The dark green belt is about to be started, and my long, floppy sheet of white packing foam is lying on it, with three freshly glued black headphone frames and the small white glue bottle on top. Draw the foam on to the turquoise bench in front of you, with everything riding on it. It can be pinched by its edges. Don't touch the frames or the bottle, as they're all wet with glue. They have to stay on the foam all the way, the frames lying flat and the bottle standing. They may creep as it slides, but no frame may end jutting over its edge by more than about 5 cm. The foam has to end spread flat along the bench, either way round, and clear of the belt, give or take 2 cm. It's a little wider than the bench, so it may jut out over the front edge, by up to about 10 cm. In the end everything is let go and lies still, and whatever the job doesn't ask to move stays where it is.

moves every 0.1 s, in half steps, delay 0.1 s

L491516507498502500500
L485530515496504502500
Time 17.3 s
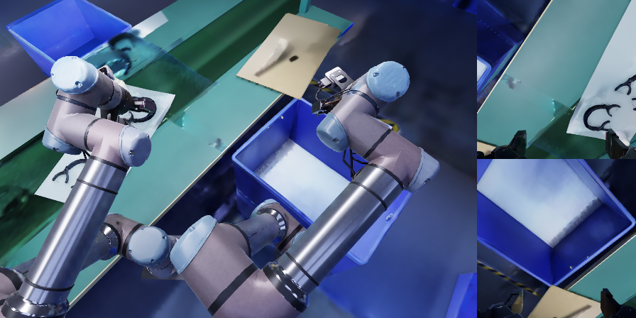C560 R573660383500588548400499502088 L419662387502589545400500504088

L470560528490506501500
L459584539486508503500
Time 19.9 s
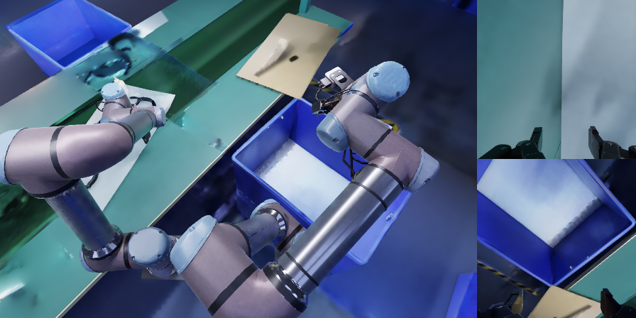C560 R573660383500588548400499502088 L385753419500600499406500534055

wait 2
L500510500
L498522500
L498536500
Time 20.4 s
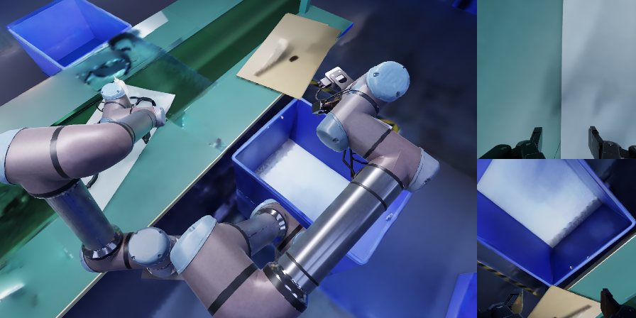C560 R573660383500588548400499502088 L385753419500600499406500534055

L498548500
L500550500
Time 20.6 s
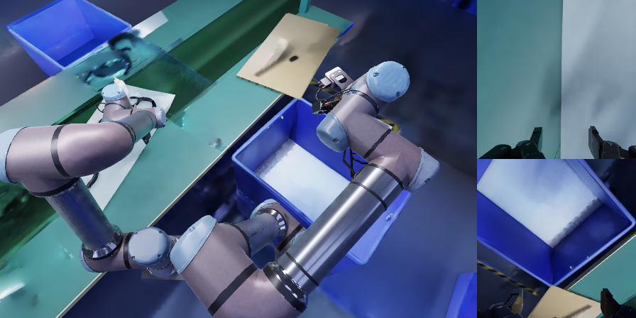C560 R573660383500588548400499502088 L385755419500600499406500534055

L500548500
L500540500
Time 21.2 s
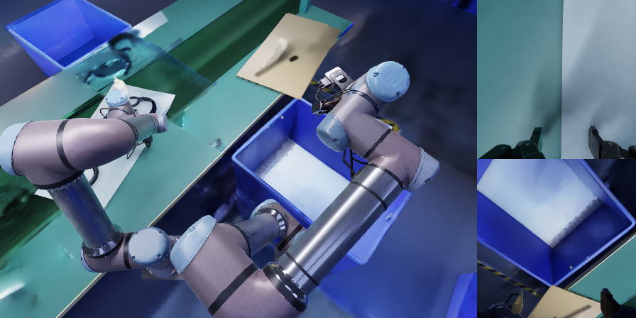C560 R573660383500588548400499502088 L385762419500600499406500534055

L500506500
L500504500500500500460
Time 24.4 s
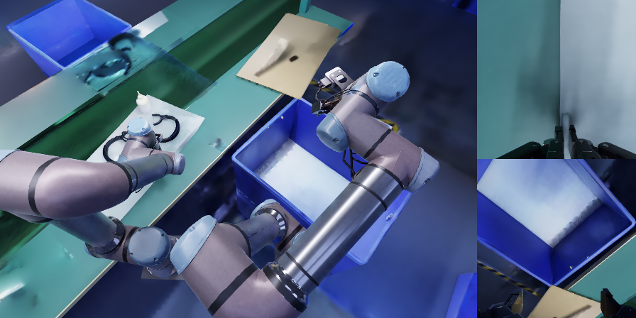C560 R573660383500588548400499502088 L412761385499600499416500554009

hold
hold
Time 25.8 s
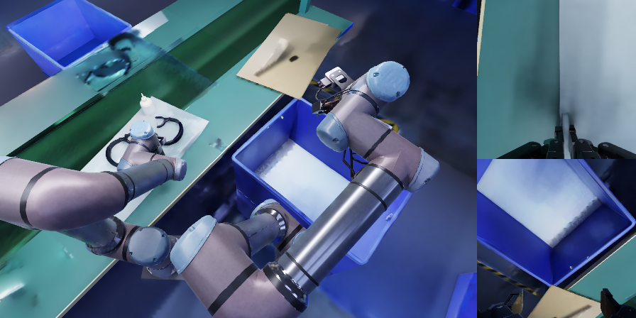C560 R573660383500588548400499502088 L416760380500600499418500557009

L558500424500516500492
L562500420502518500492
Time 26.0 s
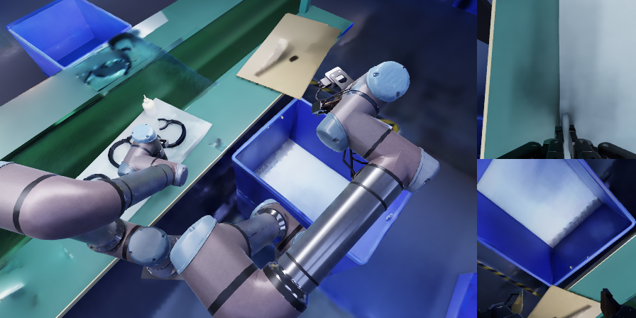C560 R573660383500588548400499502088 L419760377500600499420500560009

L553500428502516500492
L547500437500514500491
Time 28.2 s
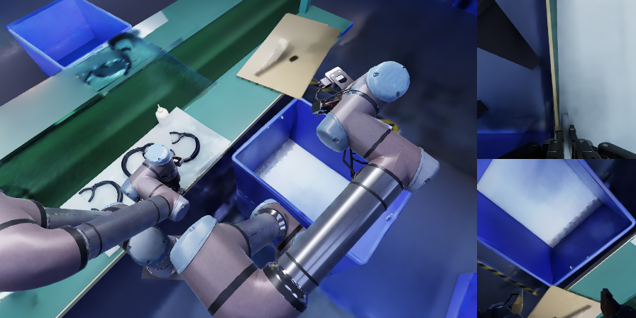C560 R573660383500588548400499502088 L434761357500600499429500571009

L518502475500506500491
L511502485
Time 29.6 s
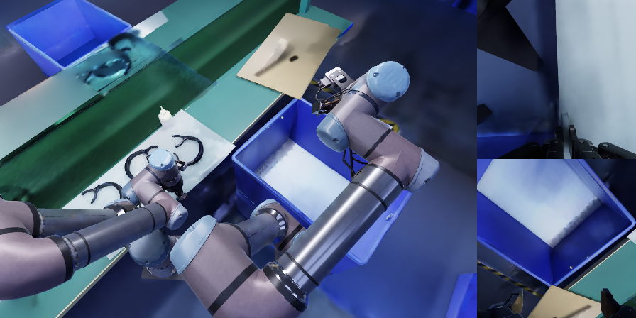C560 R573660383500588548400499502088 L437761353500600499432500573015

L502450502500500500533
L504422502500500500519
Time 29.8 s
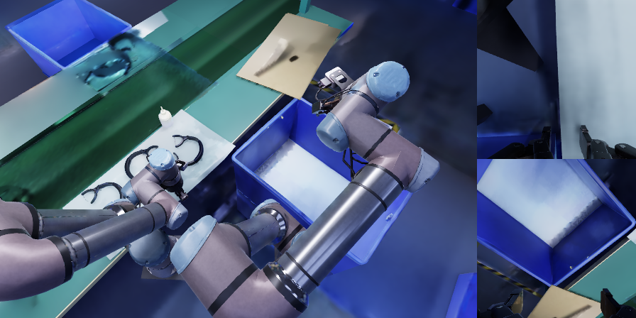C560 R573660383500588548400499502088 L437760353500600499432500573042

L512392507500500500506
L519368509500500500505
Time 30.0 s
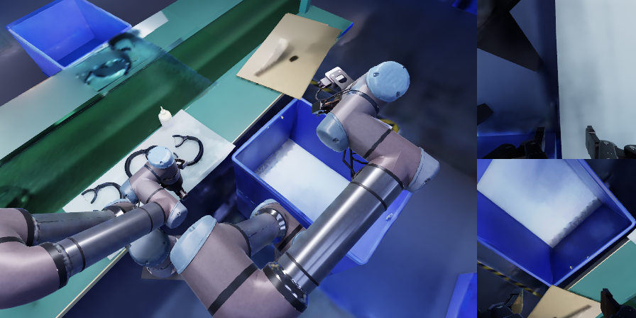C560 R573660383500588548400499502088 L437756353500600499432500573051

L525364512
L531366514
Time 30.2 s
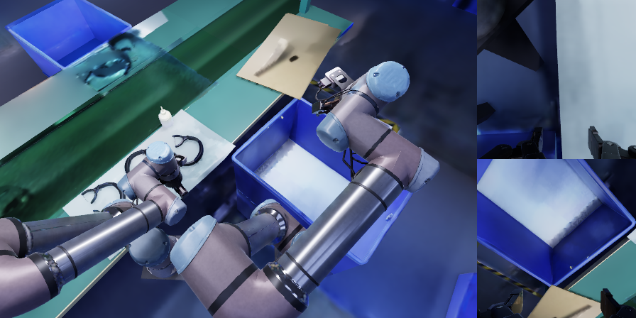C560 R573660383500588548400499502088 L438749354500600499432500573054

L529386512
L527406512
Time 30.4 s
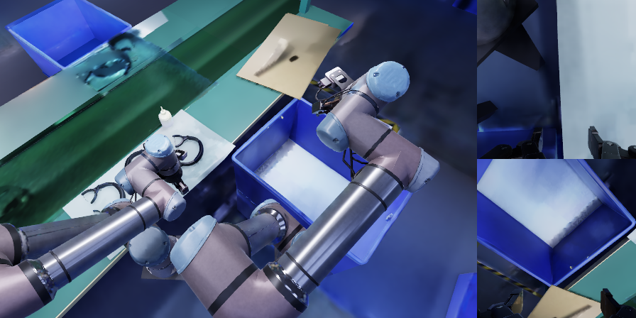C560 R573660383500588548400499502088 L440741355500600499432500573054

L520436507
L512460505
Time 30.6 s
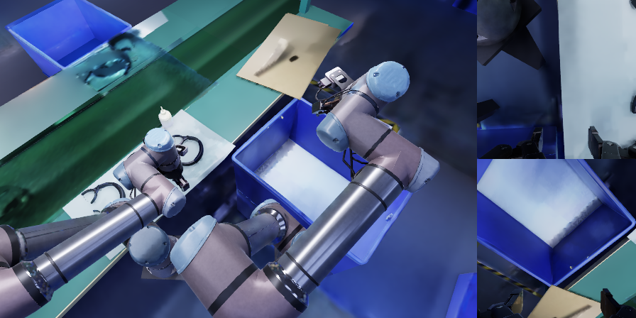C560 R573660383500588548400499502088 L442735356500600499432500573054

L506478502
L502490502
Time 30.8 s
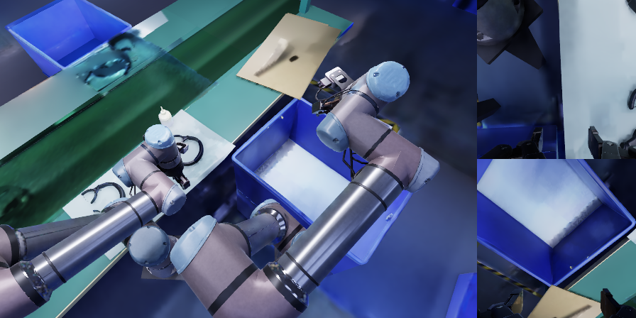C560 R573660383500588548400499502088 L443732356500600499432501573054

L502494502
hold
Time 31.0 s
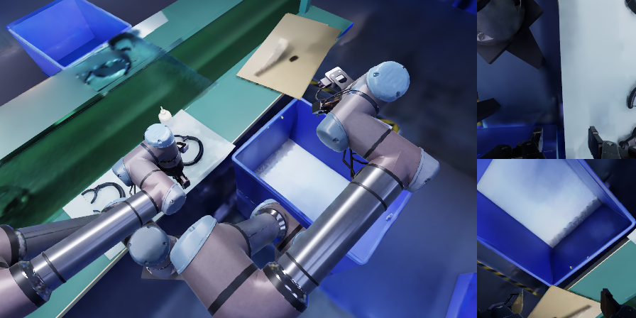C560 R573660383500588548400499502088 L443732356500600499432501573054

hold
hold
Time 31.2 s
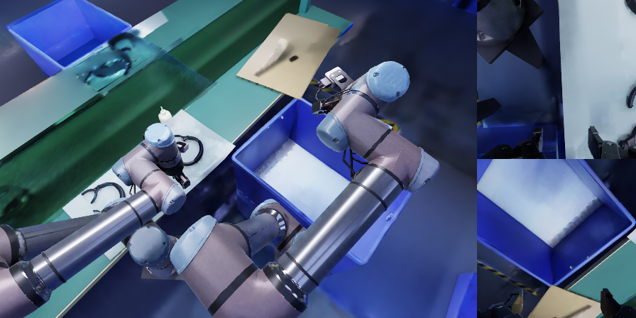C560 R573660383500588548400499502088 L443731356500600499432500573054

hold
hold
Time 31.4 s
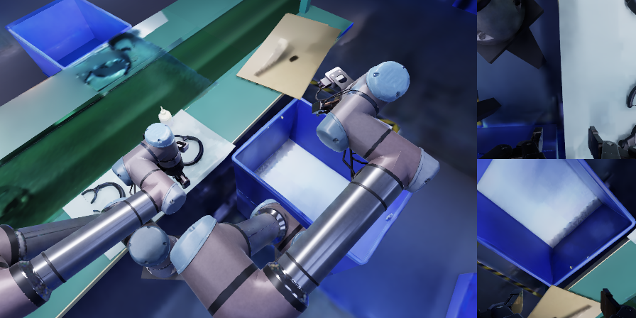C560 R573660383500588548400499502088 L443731356500600499432500573054

hold
hold
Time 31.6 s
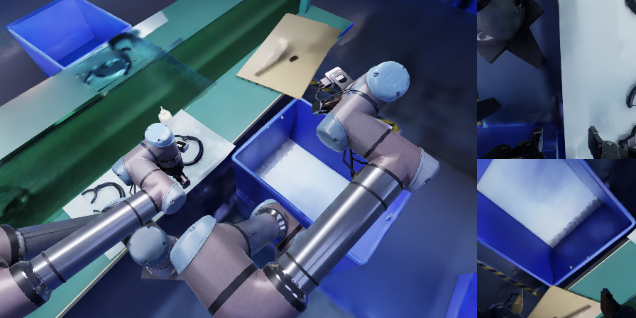C560 R573660383500588548400499502088 L443731356500600499432500573054

hold
hold
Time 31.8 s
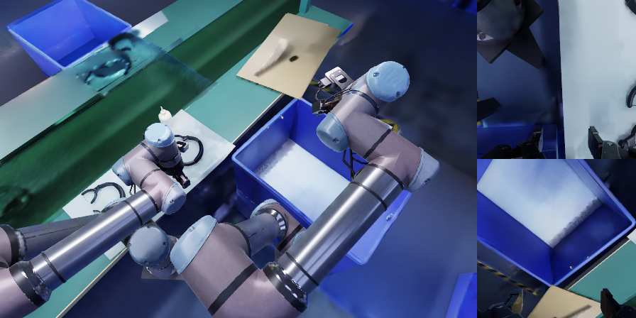C560 R573660383500588548400499502088 L443731356500600499432500573054

hold
hold
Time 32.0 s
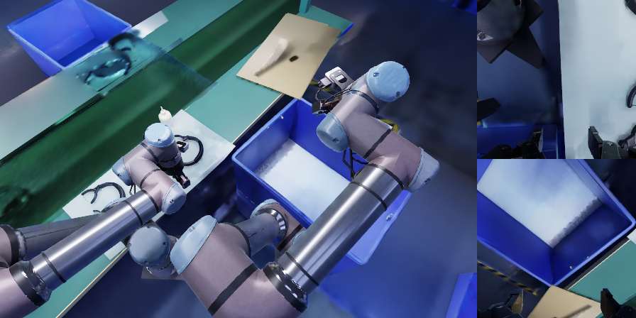C560 R573660383500588548400499502088 L443731356500600499432500573054

hold
hold
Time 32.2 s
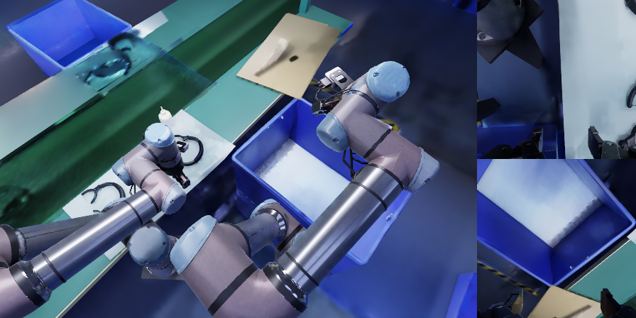C560 R573660383500588548400499502088 L443731356500600499432500573054

hold
hold
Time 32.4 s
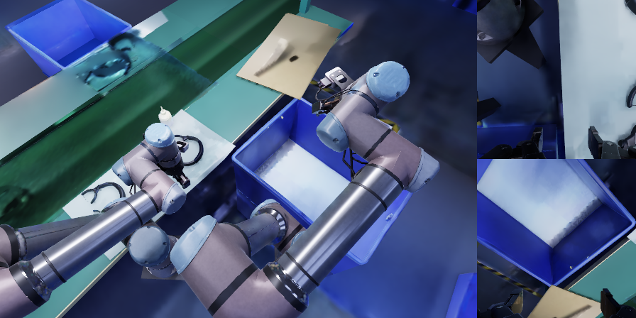C560 R573660383500588548400499502088 L443731356500600499432500573054

done
